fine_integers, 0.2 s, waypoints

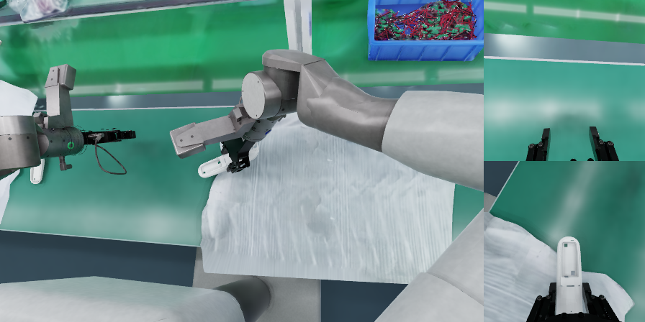R 330 -24 73, -15 48 -86, 92 39 6, 34. L 382 249 79, 41 -10 -91, 6 -99 13, 51. Camera 138 -206 697, 28 23 -93, 8 -97 -21
32981,-2393,7305,-14687,-22628,-4694,3370,38170,24874,7950,29548,1312,6257,5125

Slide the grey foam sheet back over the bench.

31901,-7500,7805,-14808,-22605,-4750,0,37629,19310,7950,29531,858,6279,5216
